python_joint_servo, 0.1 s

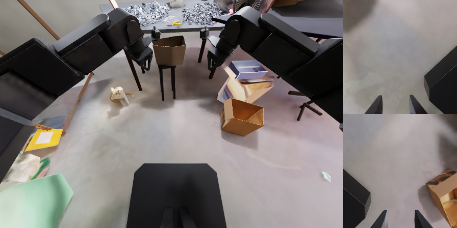R joints -64 33 61 -87 -63 1 89, 634 -152 83, 21 11 -97, 72 -69 7, 25. L joints 65 -31 -63 86 64 1 -89, 635 138 81, 19 -11 -98, -72 -69 -7, 25. Torso joints 131. Base. Camera 218 23 391, 50 1 -87, 0 -100 -1
right.servo_j([-1.117, 0.574, 1.068, -1.526, -1.102, 0.009, 1.553])
right.gripper.move(0.025)
left.servo_j([1.141, -0.544, -1.106, 1.509, 1.113, 0.018, -1.555])
left.gripper.move(0.025)
torso.move(0.131)
base.move(0.000, 0.000, 0.000)

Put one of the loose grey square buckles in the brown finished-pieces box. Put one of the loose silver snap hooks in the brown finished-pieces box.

right.servo_j([-1.353, 0.575, 1.324, -1.435, -1.336, 0.063, 1.546])
right.gripper.move(0.026)
left.servo_j([1.335, -0.542, -1.298, 1.416, 1.315, -0.049, -1.559])
